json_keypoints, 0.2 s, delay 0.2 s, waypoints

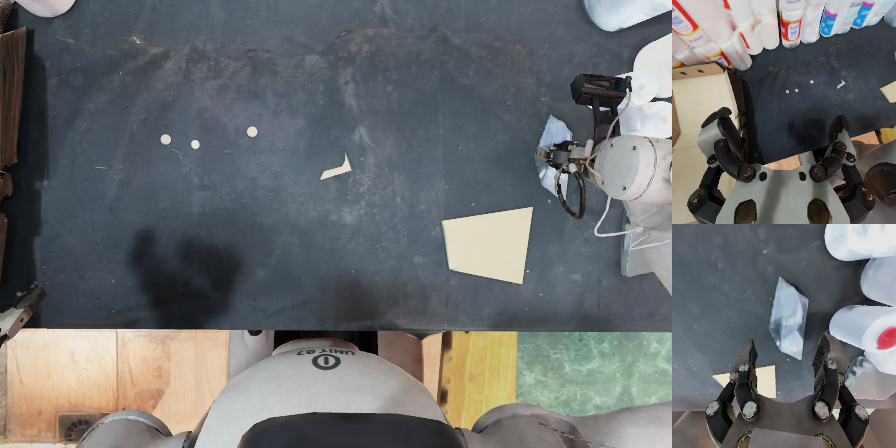R 412 -392 47, 22 -1 -98, -8 -100 0, 81. L 251 344 374, 79 -21 -58, -28 -96 -2, 120. Camera 303 3 860, -1 -2 -100, 1 -100 2
{"right": {"points": [385.7, -390.8, 164.6, 416.0, -342.0, 47.7, 407.6, -442.9, 47.2]}, "left": {"points": [156.8, 369.4, 443.1, 231.8, 276.7, 371.8, 270.6, 411.4, 375.3]}}

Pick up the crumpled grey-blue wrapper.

{"right": {"points": [389.1, -390.5, 138.9, 416.1, -364.1, 21.5, 411.5, -420.8, 21.4]}}
